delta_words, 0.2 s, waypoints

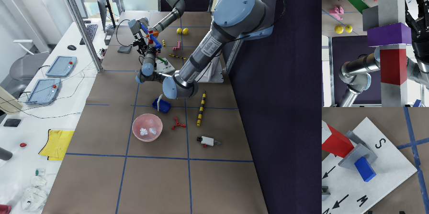R -143 949 1264, 37 86 -35, -90 43 11, 41. L -74 730 1125, 9 0 100, -100 1 9, 57. Camera 1016, -1 82 58, 100 2 0

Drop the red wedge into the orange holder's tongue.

R right 2 down 14 away 71 tipaway 26 cw 36 tipright 23 open 1 L right 0 tipaway 0 open 1
